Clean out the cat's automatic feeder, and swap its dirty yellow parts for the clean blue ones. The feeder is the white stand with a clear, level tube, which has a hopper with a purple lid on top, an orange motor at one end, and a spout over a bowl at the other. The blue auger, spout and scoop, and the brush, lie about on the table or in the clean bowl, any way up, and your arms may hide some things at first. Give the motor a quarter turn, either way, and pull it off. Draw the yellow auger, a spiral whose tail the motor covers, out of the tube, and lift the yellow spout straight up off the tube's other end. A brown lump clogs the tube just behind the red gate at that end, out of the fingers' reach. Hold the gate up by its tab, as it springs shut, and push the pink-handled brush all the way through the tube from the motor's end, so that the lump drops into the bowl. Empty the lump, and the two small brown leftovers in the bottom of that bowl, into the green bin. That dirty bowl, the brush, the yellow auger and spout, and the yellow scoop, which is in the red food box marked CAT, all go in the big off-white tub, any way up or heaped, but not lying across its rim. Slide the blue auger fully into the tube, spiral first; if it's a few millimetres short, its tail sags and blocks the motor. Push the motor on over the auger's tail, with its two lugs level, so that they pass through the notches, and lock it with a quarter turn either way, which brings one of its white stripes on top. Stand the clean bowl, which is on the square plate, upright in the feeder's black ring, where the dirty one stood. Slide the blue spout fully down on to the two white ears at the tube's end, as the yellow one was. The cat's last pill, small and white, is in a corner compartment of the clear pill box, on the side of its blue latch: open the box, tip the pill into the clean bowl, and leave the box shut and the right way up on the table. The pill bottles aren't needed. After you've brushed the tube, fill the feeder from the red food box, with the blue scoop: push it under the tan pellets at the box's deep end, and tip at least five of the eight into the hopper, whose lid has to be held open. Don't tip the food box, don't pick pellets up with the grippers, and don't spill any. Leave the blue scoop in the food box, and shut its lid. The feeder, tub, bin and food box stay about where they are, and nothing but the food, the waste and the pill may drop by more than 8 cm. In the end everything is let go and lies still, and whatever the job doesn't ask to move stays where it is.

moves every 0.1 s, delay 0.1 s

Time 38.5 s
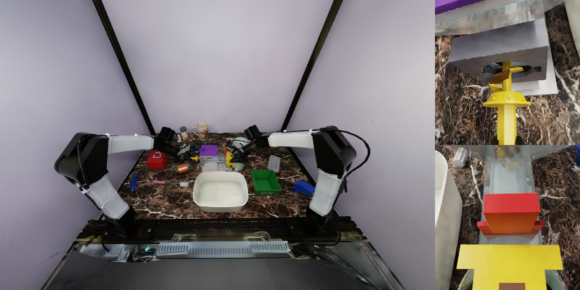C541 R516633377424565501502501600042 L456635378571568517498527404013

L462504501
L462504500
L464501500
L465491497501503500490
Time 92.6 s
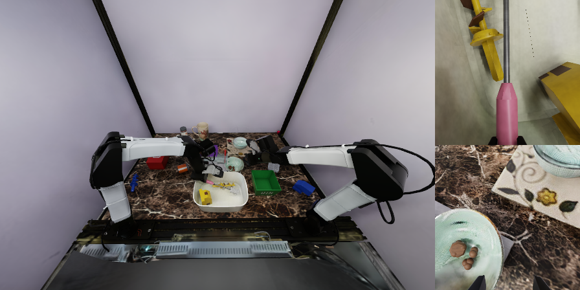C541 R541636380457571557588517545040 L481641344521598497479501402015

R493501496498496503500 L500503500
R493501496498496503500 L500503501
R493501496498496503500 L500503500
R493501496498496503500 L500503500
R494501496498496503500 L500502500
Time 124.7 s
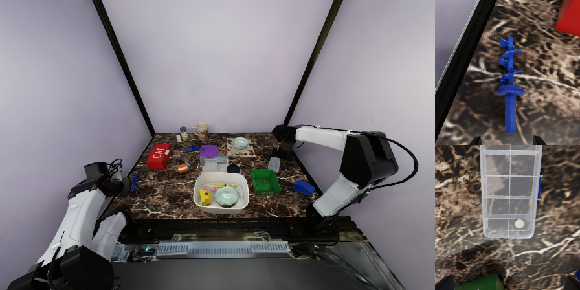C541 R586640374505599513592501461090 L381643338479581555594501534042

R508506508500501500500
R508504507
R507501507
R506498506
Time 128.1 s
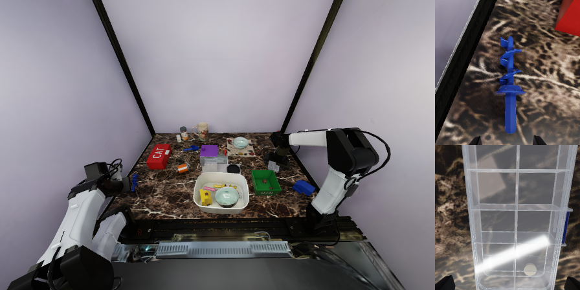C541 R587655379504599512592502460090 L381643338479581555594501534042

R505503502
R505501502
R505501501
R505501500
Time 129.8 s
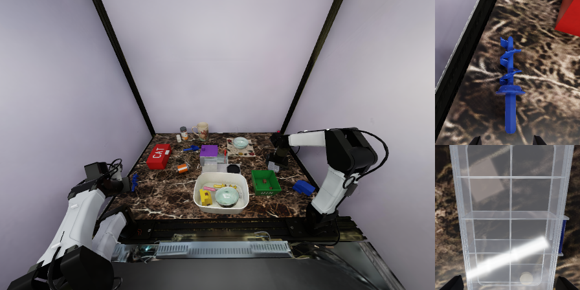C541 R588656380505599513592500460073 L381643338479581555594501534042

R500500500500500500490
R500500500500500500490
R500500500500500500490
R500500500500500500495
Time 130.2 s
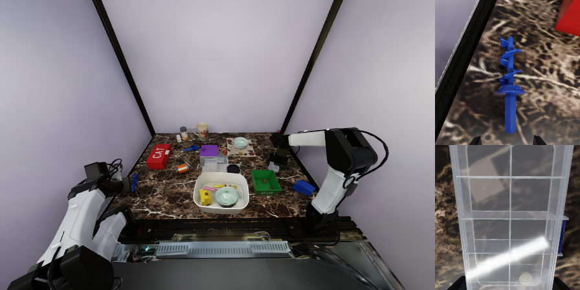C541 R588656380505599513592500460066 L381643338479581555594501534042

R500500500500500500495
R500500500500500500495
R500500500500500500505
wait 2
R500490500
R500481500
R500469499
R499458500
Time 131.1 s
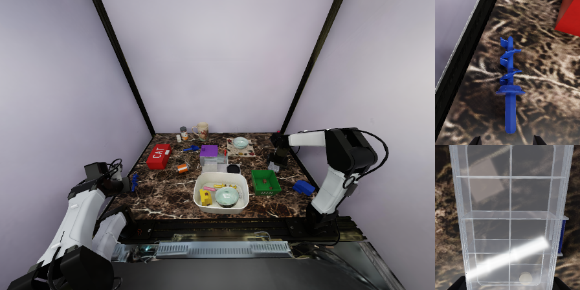C541 R588656379506599511592499460066 L381643338479581555594501534042

R499448502
R499441503504500501500
R493436507505497506500
R487433510506494511500
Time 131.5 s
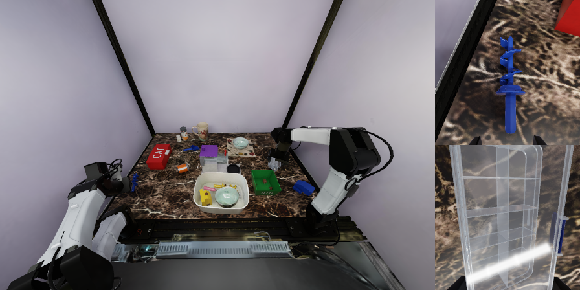C541 R588642381505599513592501461066 L381643338479581555594501534042

R475437520507492515500
R464443526507491517500
R457454528505490517500
R455467528503490516500
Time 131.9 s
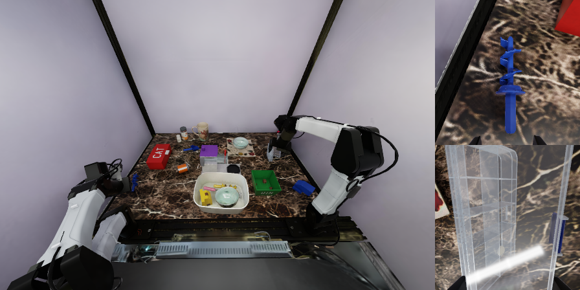C541 R583628390494598521593513465066 L381643338479581555594501534042

R458480522500491514500
R457483521500491514500
R456479524502492514500
R458477525503492513500
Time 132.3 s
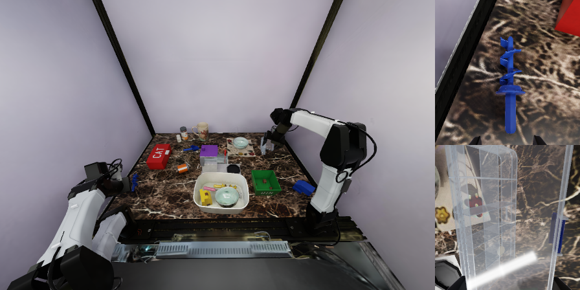C541 R574626399484597520593522471066 L381643338479581555594501534042

R457480527503492514500
R456483527503491515500
R459485525502492515500
R458488527503491517500
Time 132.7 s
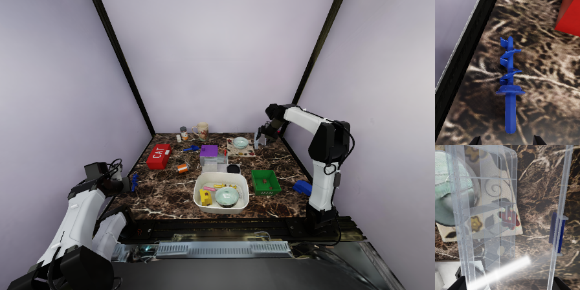C541 R565624409474594522592531476066 L381643338479581555594501534042

R458490528504490519500
R463490522504491518500
R467491520505492519500
R469489519506494521500
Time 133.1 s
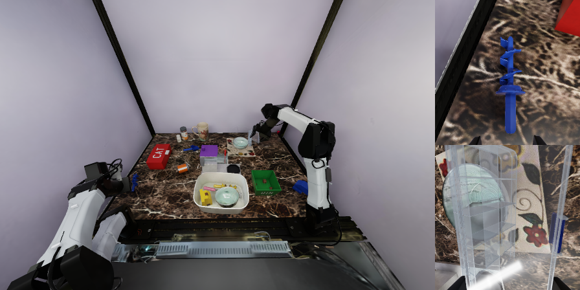C541 R559628416463591519589541480066 L381643338479581555594501534042

R469486523509495523500
R471487526509496525500
R474490527508497525500
R476494524506498524500
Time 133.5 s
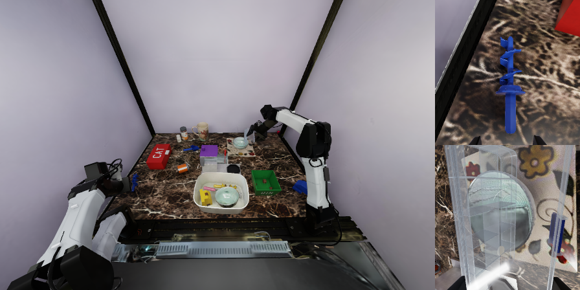C541 R553628422447582523581557485066 L381643338479581555594501534042

R479494517505498520500
R480492514504498519500
R480488513505497518500
R481486514505497518500
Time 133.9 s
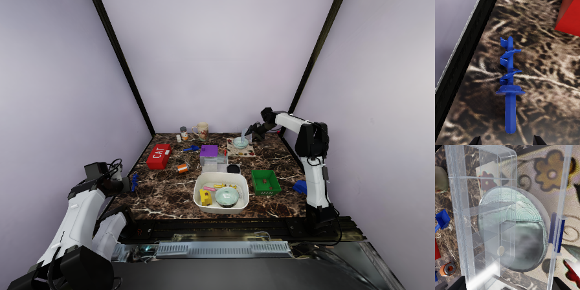C541 R550630426439576525575565486066 L381643338479581555594501534042

R483489512504498516500
R485490508503498514500
R486489507503498513500
R485488508503497514500
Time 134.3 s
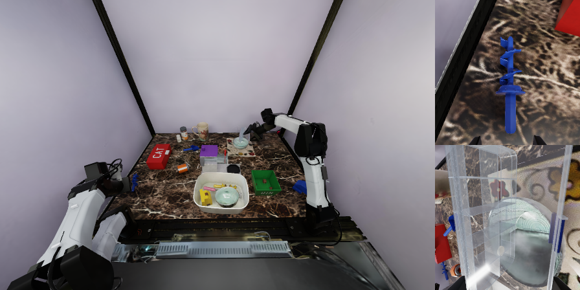C541 R549631428434570526570570487066 L381643338479581555594501534042

R486488509503497514500
R487489507503497512500
R489488504502498510500
R489485502502498509500
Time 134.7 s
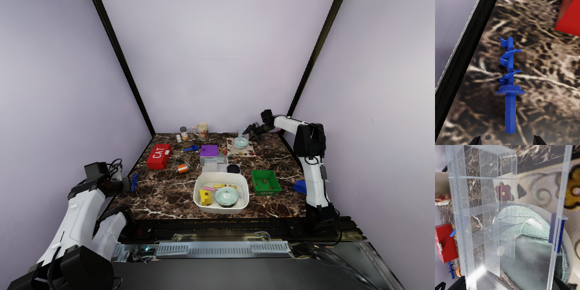C541 R547632430431567527566574488066 L381643338479581555594501534042

R490485500502498508500
R490485500502497508500
R490485499502497508500
R491485499502497508500
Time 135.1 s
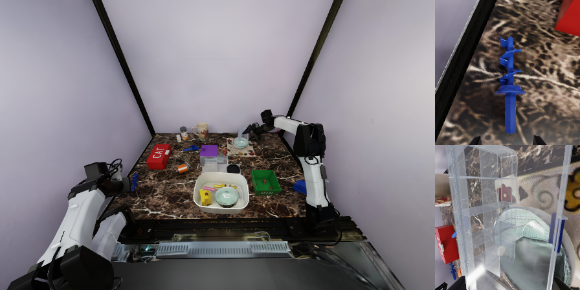C541 R547632431430566528566574487066 L381643338479581555594501534042

R491485499502497507500
R491485499502497507500
R491485499502497507500
R491485499502497507500
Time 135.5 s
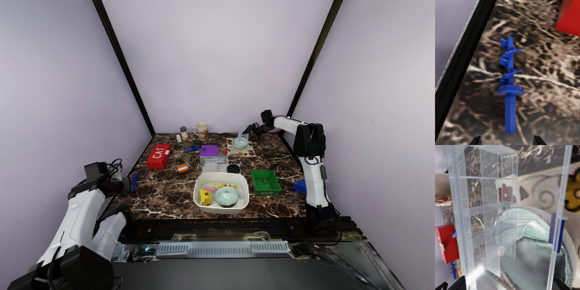C541 R547632431430566527565575488066 L381643338479581555594501534042

R491485499502497507500
R491485499502497507500
R495488499501497506500
R500492499501498504500
R506497499501498501500
R510501499501499498500
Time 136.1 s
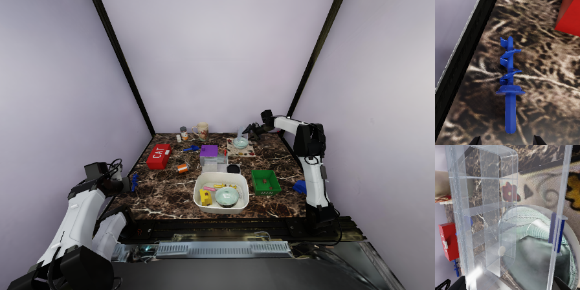C541 R547632431428564527564576488066 L381643338479581555594501534042

R512504498500498497500
R513506496500498496500
R515508494499498496500
R516509494499498496500
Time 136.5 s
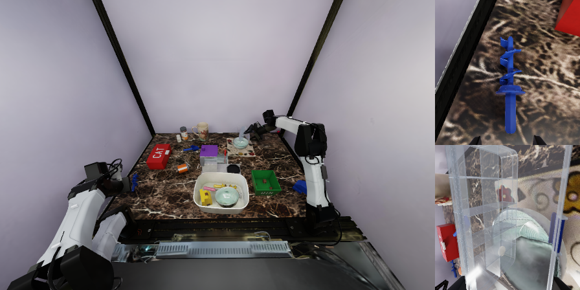C541 R551632431429565528565575489066 L381643338479581555594501534042

R518509494499499496500
R518509493498499496500
R513508492498499497500
R511506491498499497500
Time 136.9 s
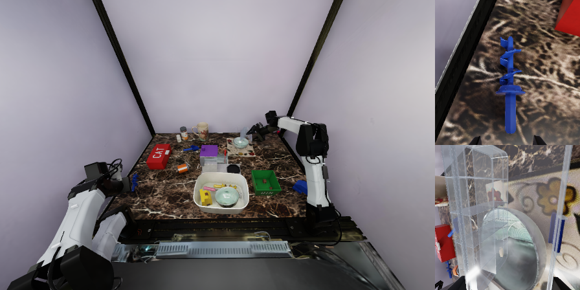C541 R556634431430566528566574489066 L381643338479581555594501534042

R509505491498498497500
R509503491498498497500
R507500493499498497500
R508500494
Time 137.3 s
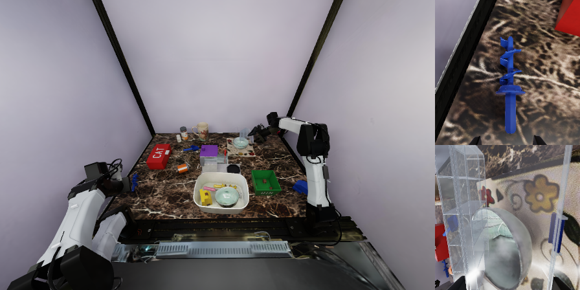C541 R558637430431567527567573488066 L381643338479581555594501534042

R509500494
R510501494
R509501494
R506500494
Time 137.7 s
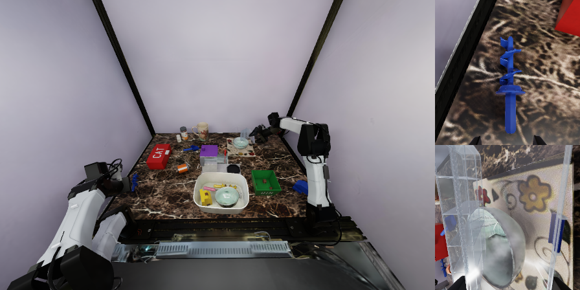C541 R561637430432568527568573488066 L381643338479581555594501534042

R503498494
R500497494
R500497494
R500497494
R500496495
R500496495
R500496495
R500496495
R500496495
R500496495
R500496495
R500496495
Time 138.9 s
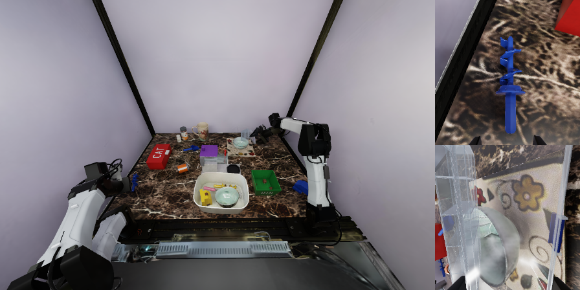C541 R561638429432568526568572488066 L381643338479581555594501534042

R500495496
R500495498
R500494499
R500494499
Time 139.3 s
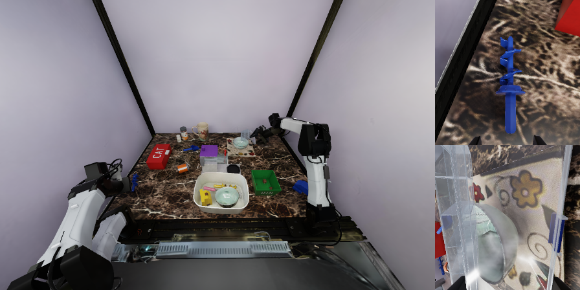C541 R561638429432569525569572488066 L381643338479581555594501534042

R500494499
R500494500
R500494500
R496487501502500501500
R493481502
R489473503503500503500
R486466504503500505500
R483458506505500506500
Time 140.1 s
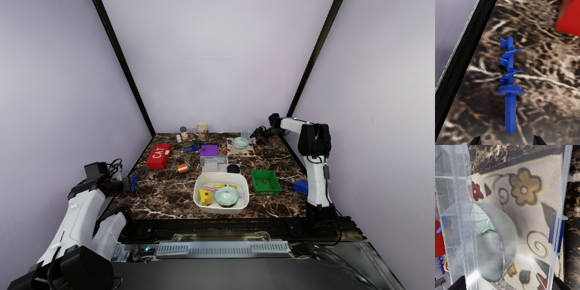C541 R561638428432569524568572487066 L381643338479581555594501534042

R481453508505500507500
R478453506505500508500
R477453504505499508500
R480462502504499508500
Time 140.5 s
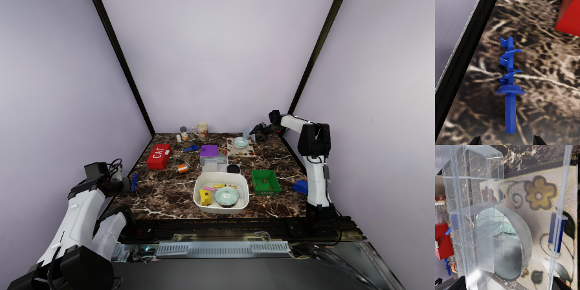C541 R559632430431567526566574488066 L381643338479581555594501534042

R484467501504499506500
R488469502504499506500
R489470502505499505500
R489470502505499505500
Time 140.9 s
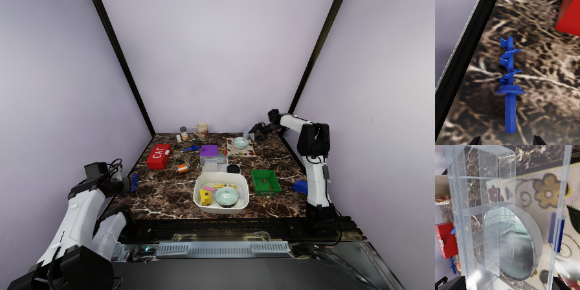C541 R558631430430566526565575487066 L381643338479581555594501534042

R489471502505499505500
R489471502505499504500
R489471502505499504500
R489471502505499504500
R489471502505499504500
R489471502505499504500
R489471502505499504500
R489471502505499504500
R490473502505498504500
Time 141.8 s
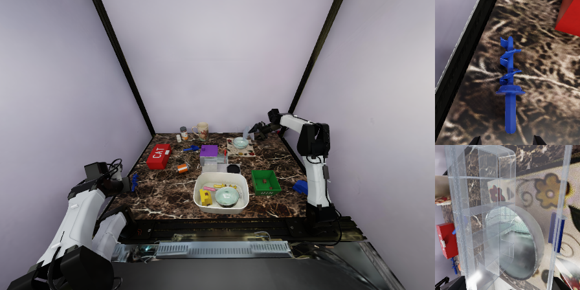C541 R557629431429565527564575487066 L381643338479581555594501534042

R493478500504499503500
R497486500503499502500
R500494499
hold
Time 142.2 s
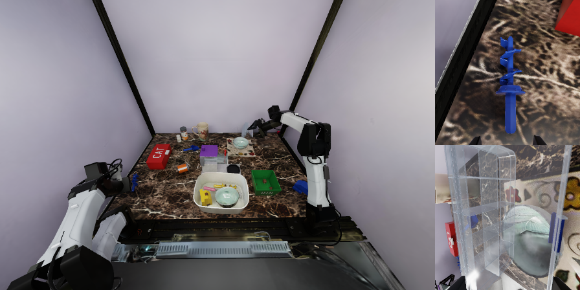C541 R555623431427563528563577491066 L381643338479581555594501534042

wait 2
R508498493500501498500
R515495485499502495500
R526493475498503491500
R535493469497504486500
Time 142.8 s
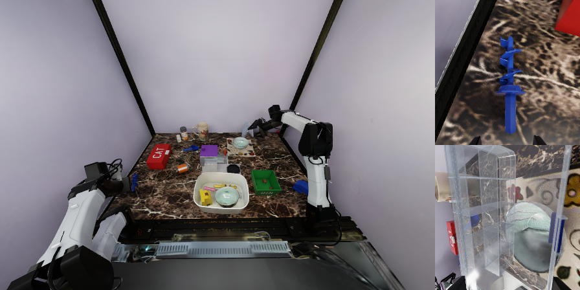C541 R556619426428564528564576490066 L381643338479581555594501534042

R543498469497506482500
R550508469495507479500
R552518468493508477500
R547523471492507478500
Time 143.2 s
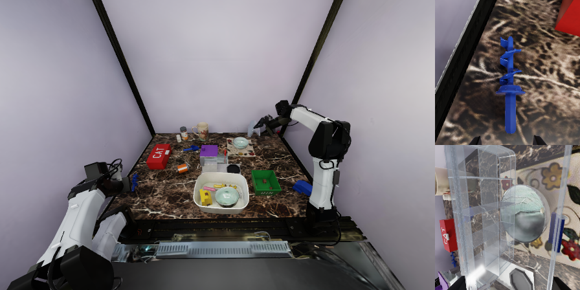C541 R566614417439573531573567487066 L381643338479581555594501534042

R546528470491507477500
R546529468491507476500
R544530468491506477500
R544530465491506477500
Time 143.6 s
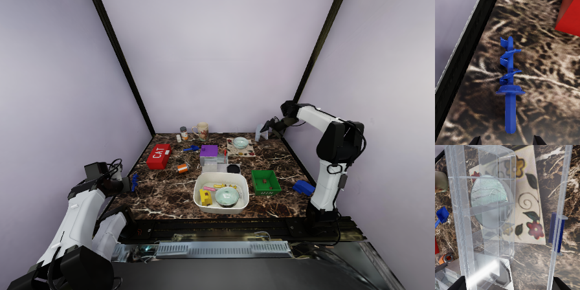C541 R574616410451582530581555480066 L381643338479581555594501534042

R543531464491506477500
R543534461491507477500
R542536459490507478500
R541536459491507478500
